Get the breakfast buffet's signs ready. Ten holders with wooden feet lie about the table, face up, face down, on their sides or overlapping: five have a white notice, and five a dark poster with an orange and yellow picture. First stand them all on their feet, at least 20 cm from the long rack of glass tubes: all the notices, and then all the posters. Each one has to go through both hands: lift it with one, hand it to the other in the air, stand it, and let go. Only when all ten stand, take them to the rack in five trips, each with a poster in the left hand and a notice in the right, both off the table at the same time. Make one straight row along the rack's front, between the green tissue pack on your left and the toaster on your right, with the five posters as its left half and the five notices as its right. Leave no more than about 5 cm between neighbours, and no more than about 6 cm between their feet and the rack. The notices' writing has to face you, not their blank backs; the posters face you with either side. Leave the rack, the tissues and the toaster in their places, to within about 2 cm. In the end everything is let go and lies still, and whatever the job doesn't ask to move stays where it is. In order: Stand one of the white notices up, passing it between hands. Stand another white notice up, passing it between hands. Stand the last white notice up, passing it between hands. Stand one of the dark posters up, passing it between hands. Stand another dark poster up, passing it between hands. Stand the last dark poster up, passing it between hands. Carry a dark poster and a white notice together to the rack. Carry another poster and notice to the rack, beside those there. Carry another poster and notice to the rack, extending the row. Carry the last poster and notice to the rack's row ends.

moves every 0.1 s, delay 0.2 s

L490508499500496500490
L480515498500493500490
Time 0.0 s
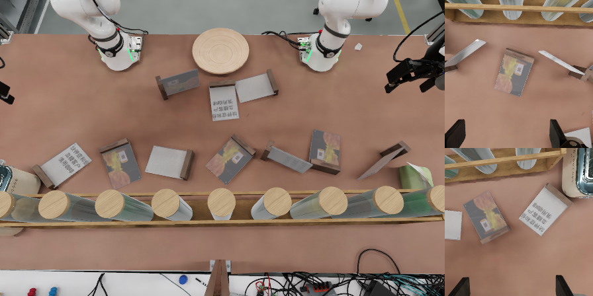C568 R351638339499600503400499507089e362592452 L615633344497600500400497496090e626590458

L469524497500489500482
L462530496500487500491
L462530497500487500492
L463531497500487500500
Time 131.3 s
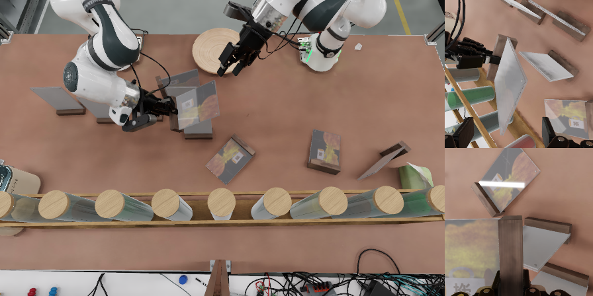C568 R457695362553583518417555493024e375593451 L502656374447578468563562547075e625589472

R550482494499485484490 L524493511495507504500
R545482493500487485490 L520495510496506504500
R537482493500490487490 L515496508497504503500
R533482493500491488490 L513496508497504503500
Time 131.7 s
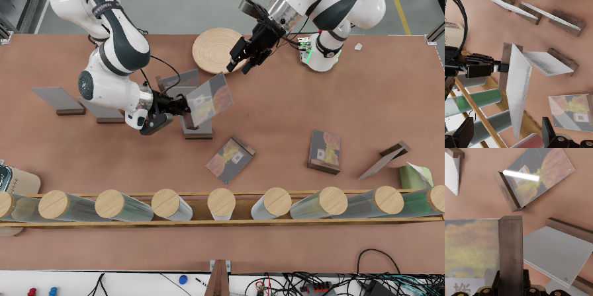C568 R468694363556579523423560481024e377595445 L509654376442575469564566539075e631589476

R530482494500491488490 L512496507497503503500
R529482495500492488490 L512496507497503503500
R529482495501492488490 L512496507498503503500
R529482495501493489490 L512496507498503503500
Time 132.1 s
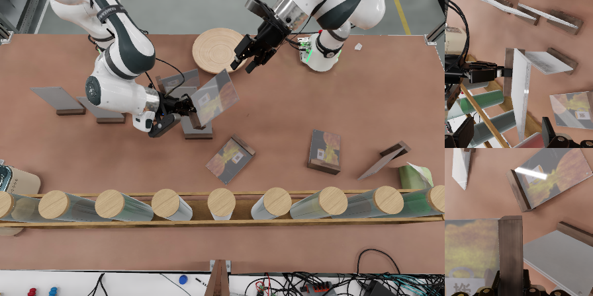C568 R473694363557578526426563475024e378597442 L512654376440574469565568535075e635589477

R529482495501493489490 L512496507498503504500
R527482495501493489490 L511496506498503503500
R524483495501494489490 L509497506499502503500
R520483494502495490490 L507498506
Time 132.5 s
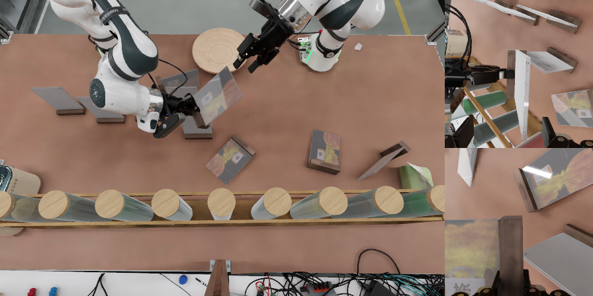C568 R476694363558577527429564472024e379598440 L514653377439573469565569532075e637590478

R518483494502496490490 L505498506
R518482494502497491490 L505498506
R517482494502497491490 L505498505
R514484493501497492490 L505498504
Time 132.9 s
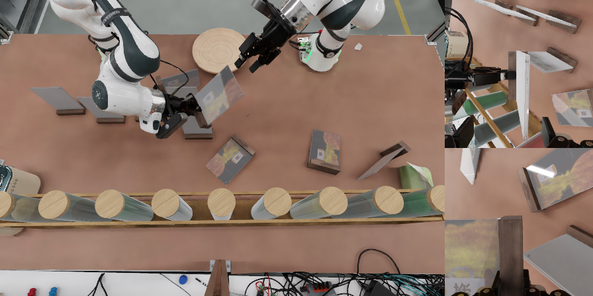C568 R477694364559576529430565470024e379598439 L514653377438572469565569532075e638590478

R510488493500498494490 L504498504
R505493494500499497490 L502498502
R502497497
hold
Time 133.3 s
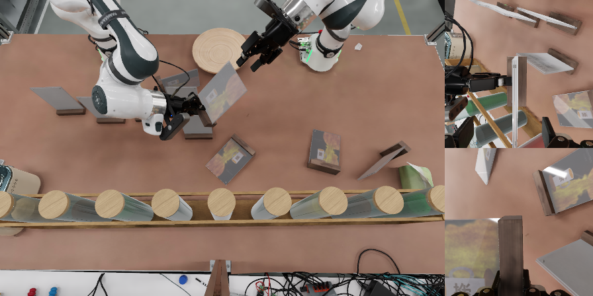C568 R481690362563571531436570469024e380599437 L516653378436571470564570531075e640590478

R499500502 L498501499
R499501503 L498501498
R498501502 L498501498
R498501502 L498501498
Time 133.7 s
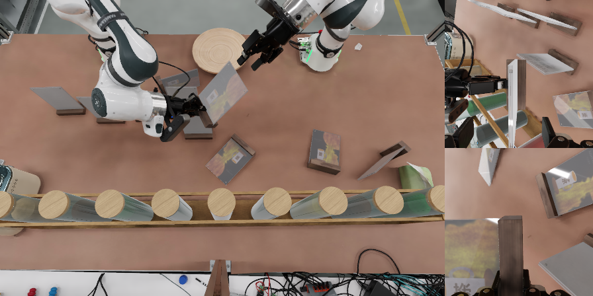C568 R482690361564570531437571469024e380600436 L516652379436571470564571531075e641590479

R497501502 L498501498
R497501502 L498501498
R497501502 L498501498
R497501502 L498501498
R497501501 L498501498
R498500501 L498501498
R498499501 L499500499
R498499500
R498499500 L499498499
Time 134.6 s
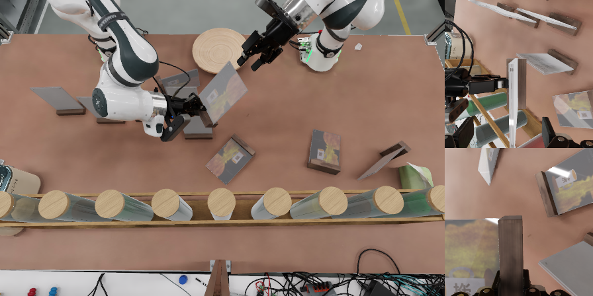C568 R482690362564570532437571469024e380600436 L516653378436571470564571531075e641590479

R498499500 L499498499
R498499500
hold
hold
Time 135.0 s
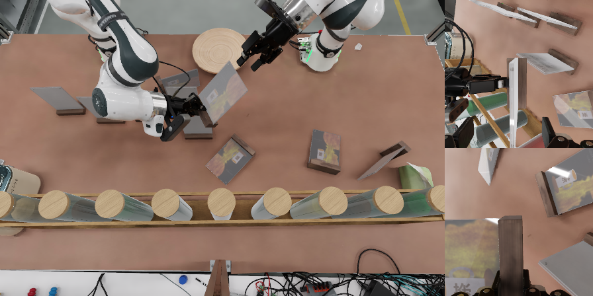C568 R482690362564570532437571469024e380600436 L516653378436571469564571531075e640590479

hold
hold
hold
hold
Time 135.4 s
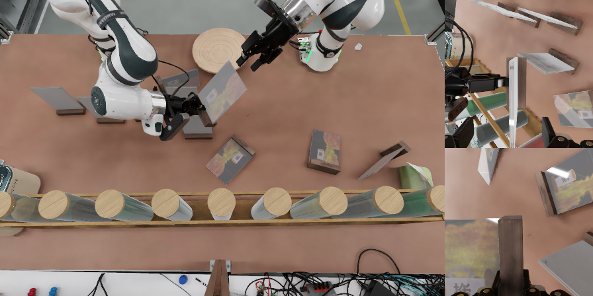C568 R481689362563571531436571469024e379599437 L515653378436571469564571531075e640590478

L492511496500500500492
L483521491500500500492
L474531486500500500485
L469537482500499499493
L475528484499499499460
L484516488499499500460
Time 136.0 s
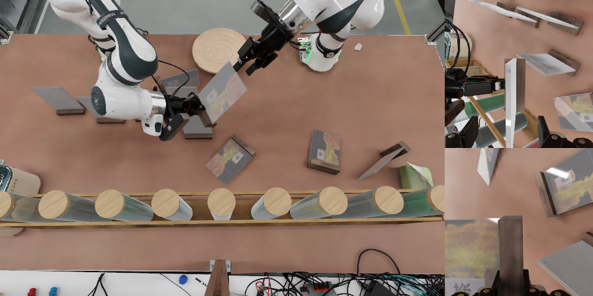C568 R481690362563571531436571469024e379599437 L512658377436571470564571531064e636590475

L493504492499500501460
L499496497500500501460
L503494499500500501472
L503495500500500501484
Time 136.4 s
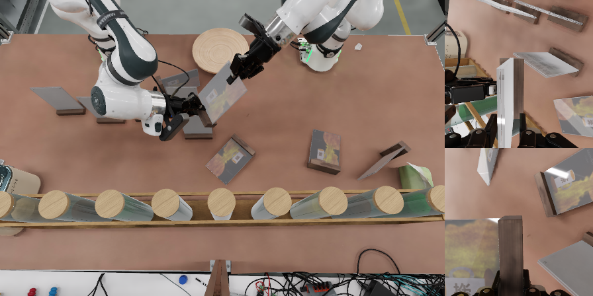C568 R481690362563571531436571469024e379599437 L506665373437572469564570531022e629589469

L503496501500500501493
L503496502500500501493
L503496502500500500493
L503496502
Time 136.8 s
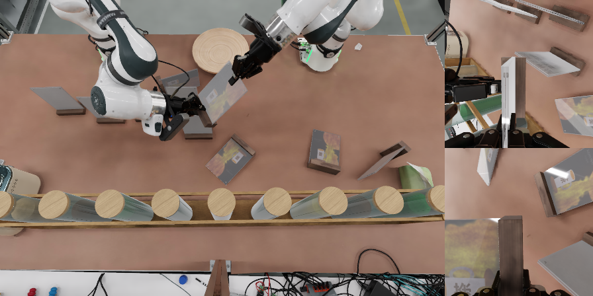C568 R481690362563571531436571470024e379599437 L506664373437571469564570531007e629589469

L503497502
L503497502
L502497502
R499502500500500500524 L502498502
R498502500500500500524 L501498501
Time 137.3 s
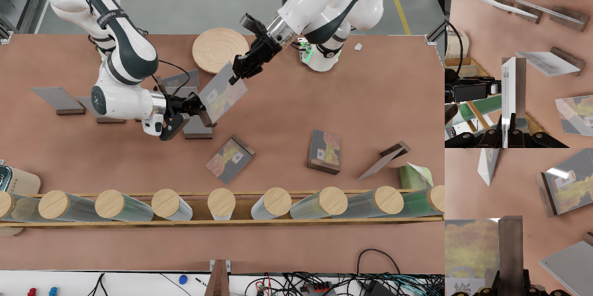C568 R481689362564571531436571469024e379599437 L506664373437571469564570531007e629589469

R492497497500500500525 L514499502501497499493
R487491495500499500517 L527499503503495498493
R483487497499498501510 L541502504505492497493
R480483502499496501507 L549503506506491496493
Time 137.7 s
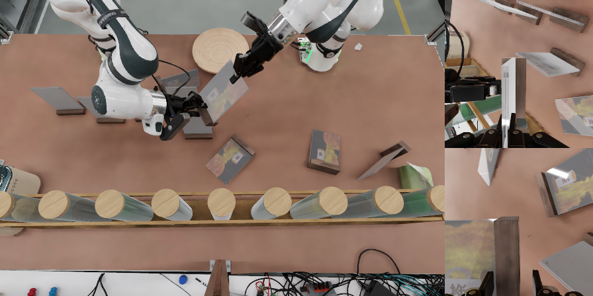C568 R481689362563571531436570469047e379599437 L508663373437571469564570532007e631589470

R475485503498495502507 L555503507506490495493
R472489508498493503509 L559503508505490495493
R476491515498492503509 L556503509505490495493
R479492520497490503508 L553503510505490496493
